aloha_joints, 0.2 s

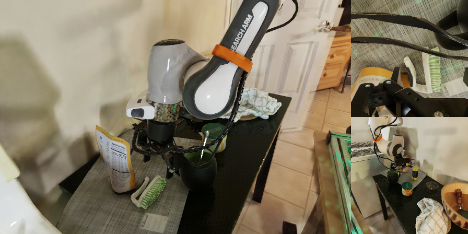R joints -13 28 29 -126 -12 159 -49, 556 192 72, 9 17 -98, -95 32 -3, 88. Camera 302 575 540, 37 -75 -55, -91 -41 -5
[-0.235, 0.493, 0.505, -2.204, -0.215, 2.769, -0.863, 1.00]

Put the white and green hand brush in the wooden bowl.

[-0.183, 0.526, 0.453, -2.190, -0.255, 2.812, -0.817, 1.00]
